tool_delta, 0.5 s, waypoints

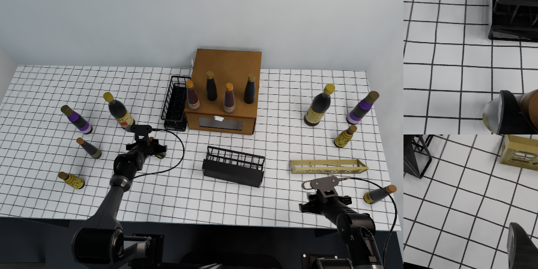R 275 851 182, -9 86 51, 99 1 16, 24. L -270 876 402, 6 77 64, 100 0 -9, 24. Camera 1029, -9 90 43, 100 10 0

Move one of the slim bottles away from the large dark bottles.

R500500500500500500501 L489499511500498500476
